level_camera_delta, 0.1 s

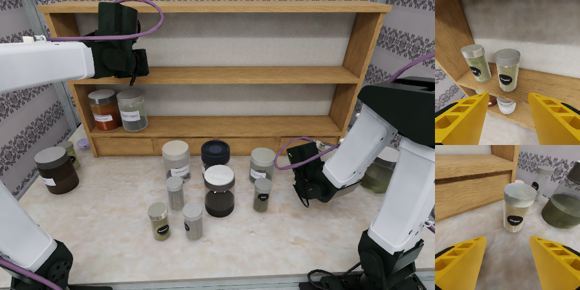R 305 488 563, 52 42 75, 84 -6 -55, 67. L -245 196 665, -30 29 91, 95 2 31, 59. Camera 530, 0 57 82, 100 0 0

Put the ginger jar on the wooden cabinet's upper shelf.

R501489505509508499501 L500500500500500500501
